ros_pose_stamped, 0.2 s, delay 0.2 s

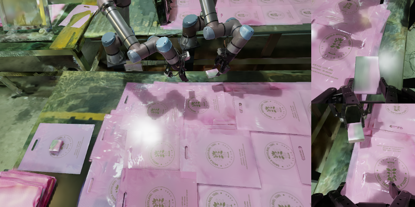R 513 137 157, 6 42 -91, 99 -15 0, 88. L 505 352 123, 1 -42 -91, -100 -1 0, 57. Camera 1285 -136 1051, -57 3 -82, 21 97 -10
right_pose: {position: {x: 0.5129, y: 0.1365, z: 0.1570}, orientation: {x: -0.741, y: -0.635, z: -0.164, w: 0.142}}
right_gripper: {position: 0.0876}
left_pose: {position: {x: 0.5046, y: 0.3521, z: 0.1229}, orientation: {x: 0.695, y: -0.687, z: 0.154, w: 0.149}}
left_gripper: {position: 0.0568}

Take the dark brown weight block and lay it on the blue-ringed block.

right_pose: {position: {x: 0.5028, y: 0.1807, z: 0.1592}, orientation: {x: -0.727, y: -0.651, z: -0.161, w: 0.145}}
left_pose: {position: {x: 0.5124, y: 0.2451, z: 0.1217}, orientation: {x: 0.648, y: -0.730, z: 0.143, w: 0.161}}
left_gripper: {position: 0.0171}
